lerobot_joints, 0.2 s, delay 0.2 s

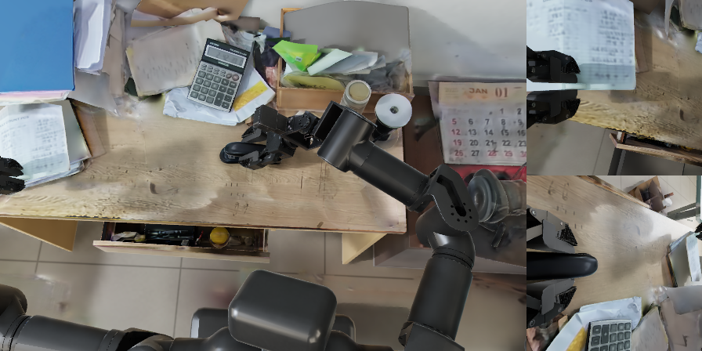R joints -84 -25 79 -87 -54 44 37, 509 104 45, 4 71 -70, 100 -6 0, 38. L joints 78 99 82 -45 23 -19 -92, 395 653 85, 19 -30 -93, -95 -30 -9, 10. Camera 69 39 1147, 32 1 -95, 4 -100 0
{"right_j1.pos": -83.5, "right_j2.pos": -25.2, "right_j3.pos": 78.7, "right_j4.pos": -87.4, "right_j5.pos": -53.8, "right_j6.pos": 44.2, "right_j7.pos": 37.2, "right_grip.pos": 47, "left_j1.pos": 77.5, "left_j2.pos": 99.5, "left_j3.pos": 81.5, "left_j4.pos": -44.6, "left_j5.pos": 22.7, "left_j6.pos": -19.2, "left_j7.pos": -91.9, "left_grip.pos": 12}

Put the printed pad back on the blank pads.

{"right_j1.pos": -83.5, "right_j2.pos": -25.2, "right_j3.pos": 78.7, "right_j4.pos": -87.4, "right_j5.pos": -53.8, "right_j6.pos": 44.2, "right_j7.pos": 37.2, "right_grip.pos": 0, "left_j1.pos": 78.5, "left_j2.pos": 98.2, "left_j3.pos": 80.6, "left_j4.pos": -50.4, "left_j5.pos": 22.4, "left_j6.pos": -13.4, "left_j7.pos": -87.9, "left_grip.pos": 0}
